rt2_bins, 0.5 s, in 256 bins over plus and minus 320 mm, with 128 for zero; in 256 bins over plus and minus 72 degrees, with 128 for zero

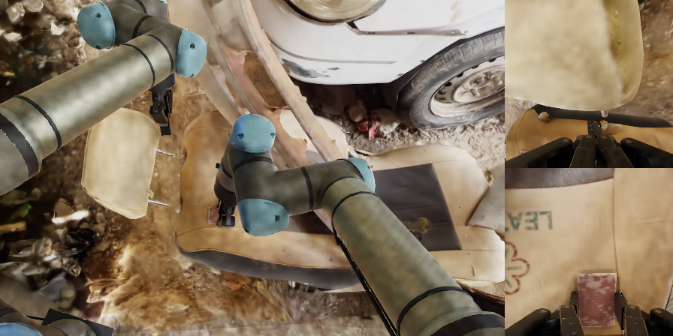R 380 90 449, -21 19 -96, -94 -30 14, 41. L 533 277 511, -48 -13 -87, 84 23 -50, 0. Camera 140 -53 1259, 42 12 -90, 27 -96 0

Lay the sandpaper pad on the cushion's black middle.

0 129 128 130 128 128 128 253 132 128 134 128 128 128 139
